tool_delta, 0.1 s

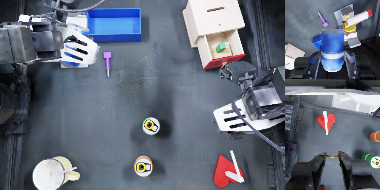R 217 520 5, 4 96 -29, -98 -2 -20, 24. L -157 481 216, 6 88 46, -93 -11 34, 51. Camera 744, 0 98 18, 100 0 0

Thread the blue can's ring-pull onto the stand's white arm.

R499492539504503496476 L486513490509505494459
